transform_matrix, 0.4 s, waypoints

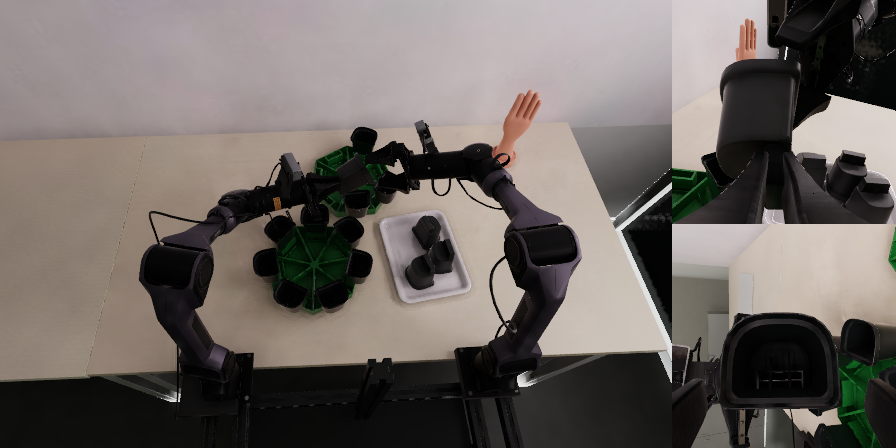R 396 -56 268, 18 91 -36, 4 -37 -93, 94. L 372 43 253, 33 -94 -11, -94 -34 9, 11. Camera -178 41 1010, 50 0 -86, -1 -100 -1
right matrix: 0.982 0.042 0.182 0.396 -0.153 -0.374 0.915 -0.056 0.107 -0.926 -0.361 0.268; gripper: 0.094
left matrix: 0.119 -0.936 0.332 0.372 -0.078 -0.343 -0.936 0.043 0.990 0.086 -0.114 0.253; gripper: 0.011

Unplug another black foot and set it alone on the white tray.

right matrix: 0.979 0.068 0.192 0.406 -0.154 -0.366 0.918 -0.022 0.133 -0.928 -0.348 0.261
left matrix: 0.119 -0.936 0.331 0.371 -0.077 -0.341 -0.937 0.043 0.990 0.086 -0.113 0.253; gripper: 0.000
